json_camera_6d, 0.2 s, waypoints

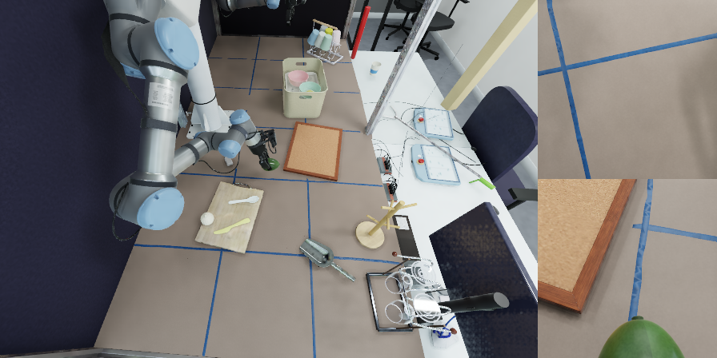R 1 -73 1136, 40 57 72, 7 77 -64, 59. L 145 -1077 1587, 0 55 83, -27 80 -53, 87. Camera 1037, 0 -56 -83
{"right": {"position": [0.001, -0.073, 1.136], "rotation": [0.915, -0.307, -0.261, 0.075, 0.766, -0.639], "gripper": 0.059}, "left": {"position": [0.145, -1.077, 1.587], "rotation": [0.963, 0.222, -0.153, -0.269, 0.802, -0.533], "gripper": 0.087}}

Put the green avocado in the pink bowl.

{"right": {"position": [0.029, -0.185, 1.127], "rotation": [0.909, -0.334, -0.248, 0.119, 0.780, -0.615], "gripper": 0.019}, "left": {"position": [0.145, -1.077, 1.587], "rotation": [0.963, 0.222, -0.153, -0.269, 0.802, -0.533], "gripper": 0.088}}
